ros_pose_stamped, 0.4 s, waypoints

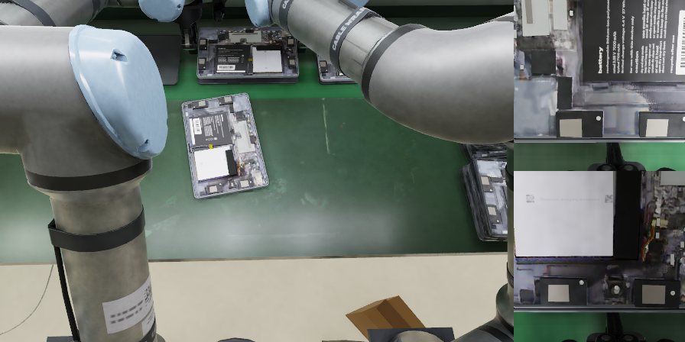R 746 -139 37, -1 -1 -100, 100 0 -1, 0. L 744 139 38, 1 1 -100, -100 -2 -1, 0. Camera 80 -4 747, 41 -2 -91, -2 -100 1
right_pose: {position: {x: 0.7465, y: -0.1392, z: 0.0365}, orientation: {x: 0.707, y: 0.707, z: -0.006, w: 0.001}}
right_gripper: {position: 0.0000}
left_pose: {position: {x: 0.7442, y: 0.1392, z: 0.0384}, orientation: {x: -0.712, y: 0.702, z: -0.001, w: 0.005}}
left_gripper: {position: 0.0000}

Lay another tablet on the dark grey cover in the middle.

right_pose: {position: {x: 0.7468, y: -0.1351, z: 0.0308}, orientation: {x: 0.706, y: 0.708, z: -0.004, w: 0.000}}
left_pose: {position: {x: 0.7434, y: 0.1359, z: 0.0307}, orientation: {x: -0.712, y: 0.702, z: -0.002, w: 0.001}}
left_gripper: {position: 0.0002}
